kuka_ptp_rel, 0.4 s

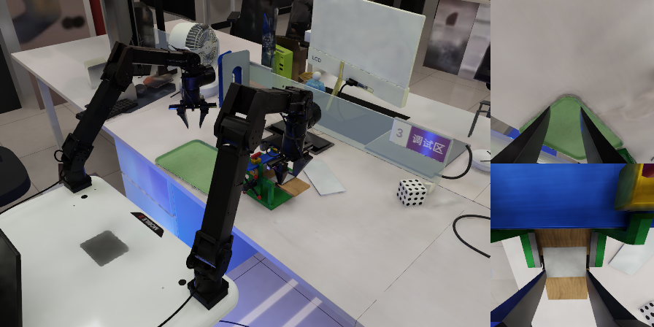R joints 8 111 93 -69 -5 -76, 371 -234 101, 0 9 -100, 99 -10 -1, 55. L joints -6 130 115 -74 0 -55, 442 252 62, -1 -1 -100, 75 -66 0, 40. Camera -377 -765 754, 61 57 -55, 68 -73 0

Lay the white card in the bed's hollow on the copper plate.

R: PTP_REL {A1 -0.15, A2 0.11, A3 0.12, A4 -0.20, A5 -0.19, A6 -0.14}
R: GRIP(19.6)
L: GRIP(36.0)
